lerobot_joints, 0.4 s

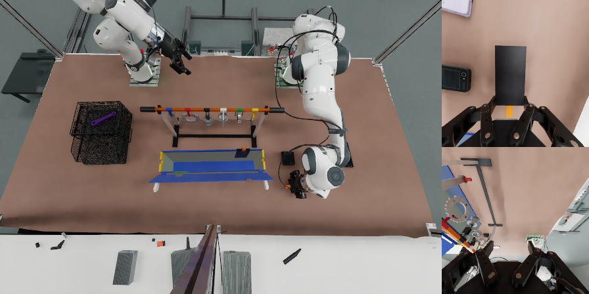R joints 63 -36 -10 -150 25 142 124, 255 -118 380, 1 59 -81, -100 -1 -1, 85. L joints -24 62 29 -64 -34 118 -92, 763 419 54, 1 -8 -100, 99 15 0, 66. Camera 868 27 1050, -31 0 -95, -1 100 0
{"right_j1.pos": 62.9, "right_j2.pos": -35.7, "right_j3.pos": -10.5, "right_j4.pos": -150.5, "right_j5.pos": 25.1, "right_j6.pos": 142.4, "right_j7.pos": 124.3, "right_grip.pos": 96, "left_j1.pos": -23.5, "left_j2.pos": 61.7, "left_j3.pos": 28.9, "left_j4.pos": -63.6, "left_j5.pos": -34.5, "left_j6.pos": 117.8, "left_j7.pos": -92.1, "left_grip.pos": 75}

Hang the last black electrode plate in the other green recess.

{"right_j1.pos": 65.6, "right_j2.pos": -29.1, "right_j3.pos": -10.0, "right_j4.pos": -148.8, "right_j5.pos": 29.1, "right_j6.pos": 147.4, "right_j7.pos": 123.9, "right_grip.pos": 50, "left_j1.pos": -25.4, "left_j2.pos": 56.2, "left_j3.pos": 29.6, "left_j4.pos": -68.1, "left_j5.pos": -33.5, "left_j6.pos": 116.6, "left_j7.pos": -91.8, "left_grip.pos": 30}
